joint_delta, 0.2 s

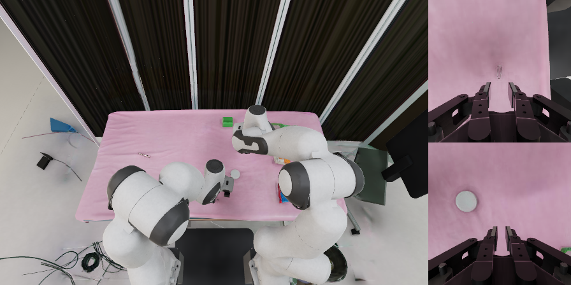R joints -28 12 36 -130 -11 140 -108, 528 -172 138, 0 0 -100, 98 -19 0, 14. L joints -64 5 24 -157 -8 161 23, 306 3 56, -1 0 -100, -98 18 1, 26. Camera -104 24 1199, 54 -2 -84, -1 -100 2

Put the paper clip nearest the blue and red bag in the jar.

R495507495510497494491500 L500524483507473518513499
